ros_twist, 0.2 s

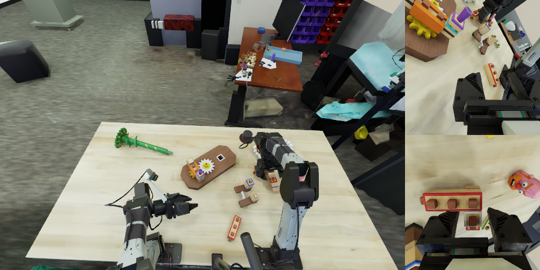R 342 -295 46, -18 -42 -89, 6 -91 41, 61. L 177 118 132, 34 -90 -29, -54 -44 72, 57. Camera -58 76 865, 63 1 -78, 4 -100 2

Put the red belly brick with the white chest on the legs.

right_twist: {linear: {x: 0.000, y: 0.000, z: 0.000}, angular: {x: 0.00, y: 0.00, z: 0.00}}
right_gripper: {position: 0.062}
left_twist: {linear: {x: -0.003, y: 0.000, z: 0.001}, angular: {x: -0.01, y: 0.03, z: 0.00}}
left_gripper: {position: 0.058}
